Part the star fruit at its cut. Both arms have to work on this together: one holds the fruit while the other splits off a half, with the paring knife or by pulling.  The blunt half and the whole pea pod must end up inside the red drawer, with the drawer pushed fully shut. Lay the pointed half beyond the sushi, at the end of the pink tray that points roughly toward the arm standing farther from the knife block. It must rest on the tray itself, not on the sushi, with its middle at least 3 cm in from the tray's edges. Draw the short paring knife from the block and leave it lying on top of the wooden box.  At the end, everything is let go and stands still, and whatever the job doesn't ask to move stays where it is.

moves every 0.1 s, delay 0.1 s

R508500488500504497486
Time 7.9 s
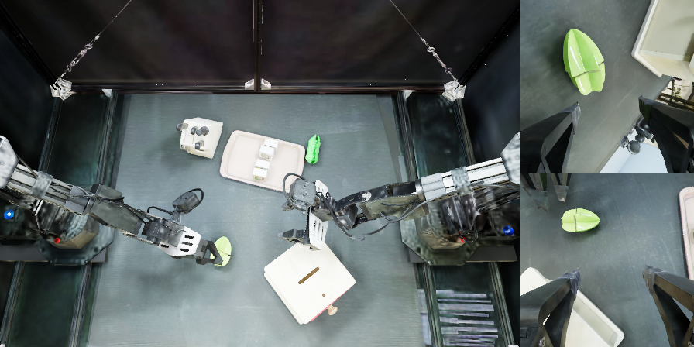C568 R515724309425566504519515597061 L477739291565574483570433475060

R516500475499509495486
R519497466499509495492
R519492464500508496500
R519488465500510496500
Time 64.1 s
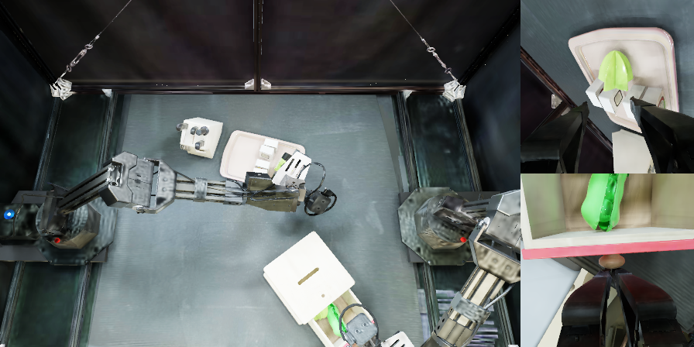C568 R558744243484595526581498559000 L520738353502577563450556434042

R484503531
R485503530
R484503530
R489503523
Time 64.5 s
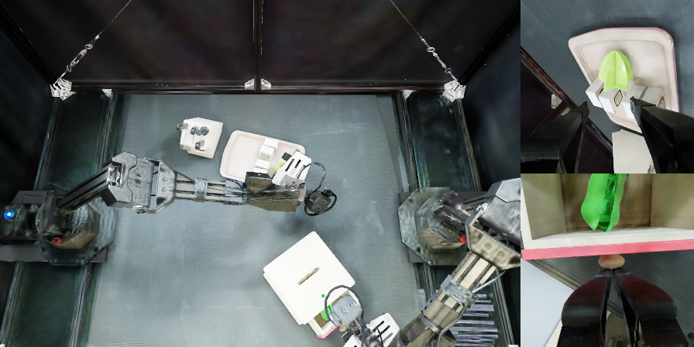C568 R552744251484595525581498558000 L520738353502577563450556434042

R492503520
R493503518
R493503519
R493503519
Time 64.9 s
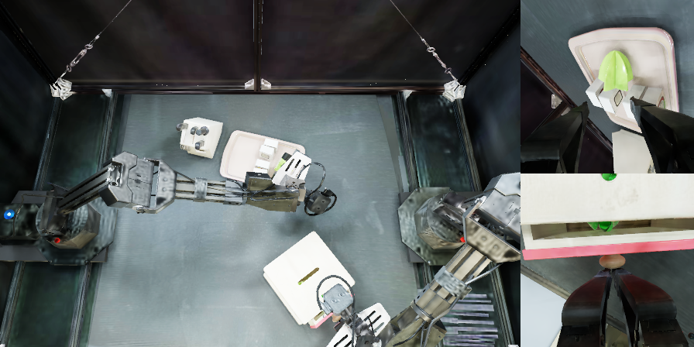C568 R550744254484595525581498558000 L520738353502577563450556434042

R495503516
R496503515
R496503515
R496503515
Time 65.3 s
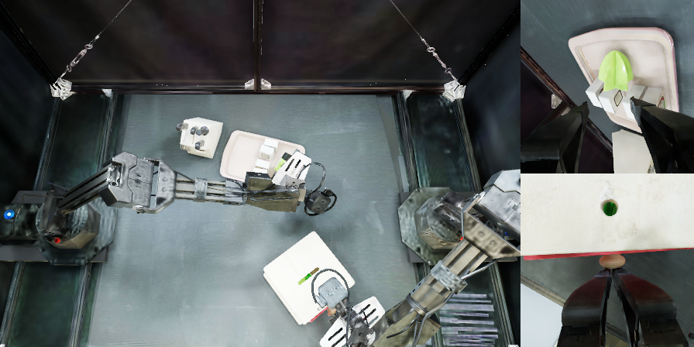C568 R547744258484595525581498558000 L520738353502577563450556434042

R497503514
R499503511
R500503510
R501504508
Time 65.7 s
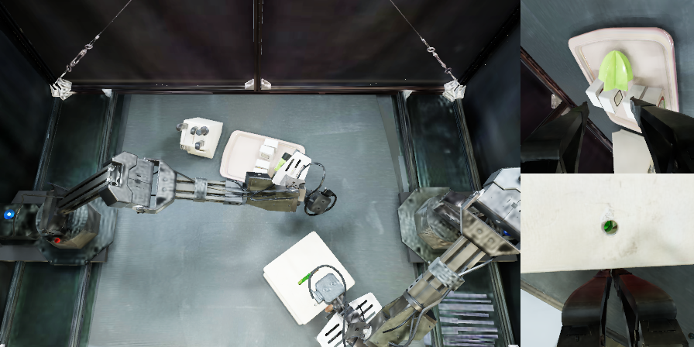C568 R546744259484595525581498558000 L520738353502577563450556434042

R501504508
R501503508
R501503508
R501503506
R501502505
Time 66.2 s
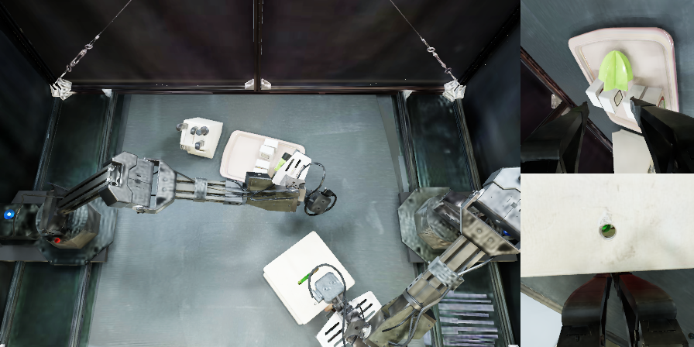C568 R546745260484595526581497558000 L520738353502577563450556434042

R500501503
R500501503
R500501503
R500501503
R500501502
R499500502
hold
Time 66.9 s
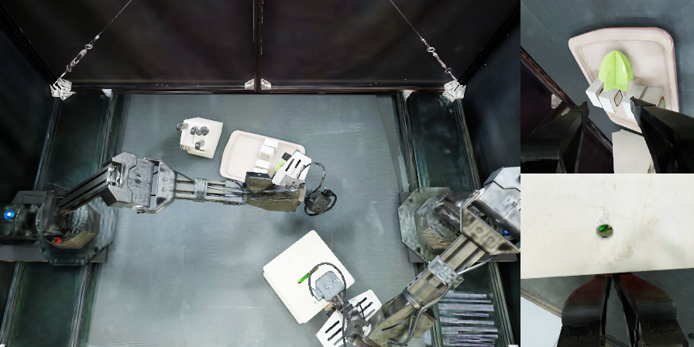C568 R547745261485595527581497558000 L520738353502577563450556434042

hold
hold
hold
R503494495500500500540 L486493498502498502489
R507488490500500500540 L473486496503496503489
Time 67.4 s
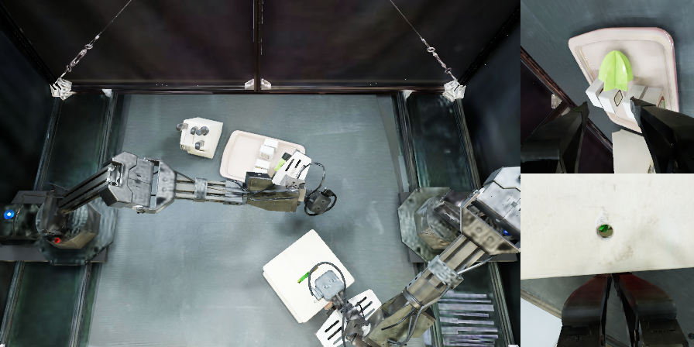C568 R547745262485595528582496558010 L519738353501577564449556434038

R508485485499499501530 L469482495504496503493
R506476482498498501510 L467479495504496503500
R506470482498497501500 L465479495504496504500
R504468484498498502500 L467481496504496504500
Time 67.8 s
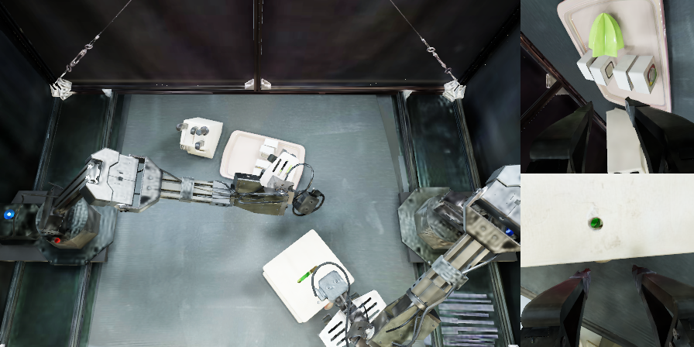C568 R548739261487595529582494557040 L508731351495574567450556434032

R502463487497498502500 L462479497505495505500
R500459490497499501500 L455475498506494506500
R500469491497499501500 L455475500506494506500
R500482491497498501500 L457478501505495506500
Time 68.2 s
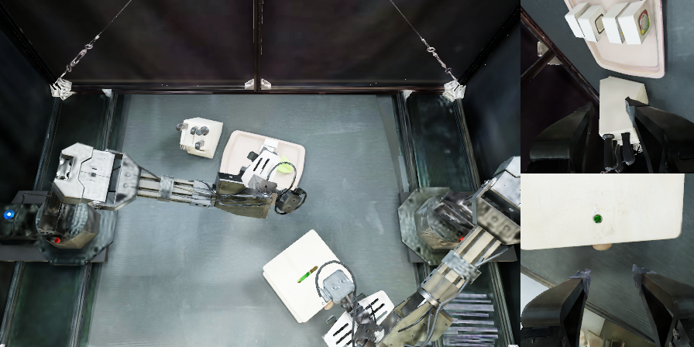C568 R548728260486595529582495557040 L494722350487570570450557434032

R501492491498498501500 L464483502505496505500
R500494491498499502500 L465486501505495505500
R500495491498499502500 L467489498505495505500
R500495490498498502500 L471491498504496504500
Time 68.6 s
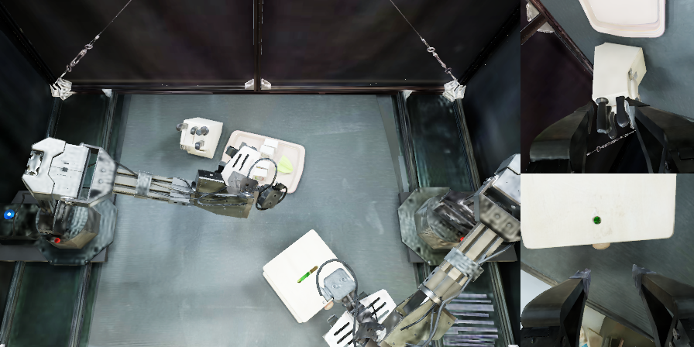C568 R548727260486595529582495557040 L482716350480566573451557434032

R500496491 L476493497504497504500
R501498494 L480499500504497504500
R501498496 L483505501503497504500
R501499498 L486507501503498503500
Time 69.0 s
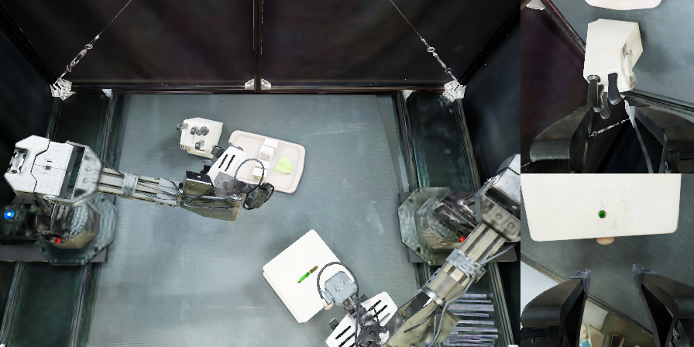C568 R548726258485595527581496558040 L475714350476563574451558435032

L488507501503498503500
L490506501503498503500
L490506501502498503500
L490506501502498503500
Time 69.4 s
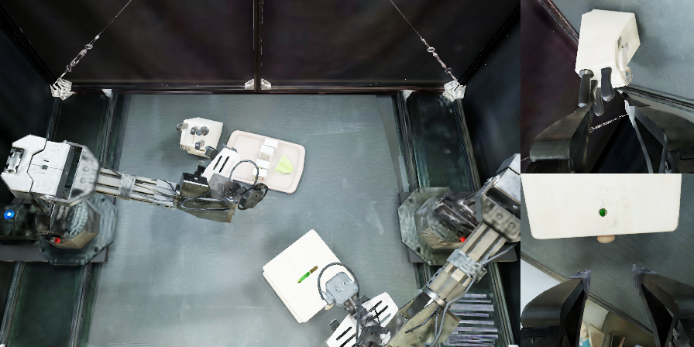C568 R549726258485595527581497558040 L471715350473561575451558435032

L490507501503498503500
L493506501502498502500
L496504500
L498503500
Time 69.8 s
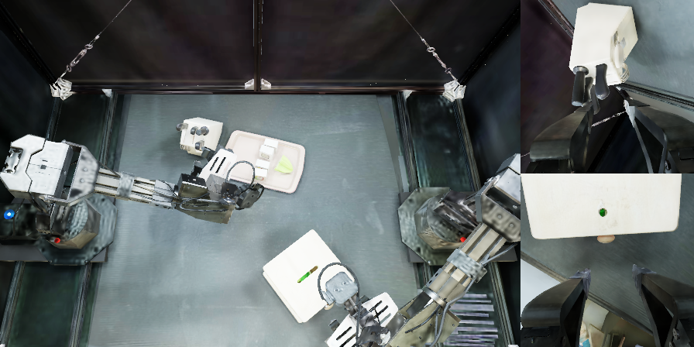C568 R549726258485595527581497558040 L469716350472560575451558435032

L498503500
L498503500
L498504500
L499503500
L500503500
L499503501
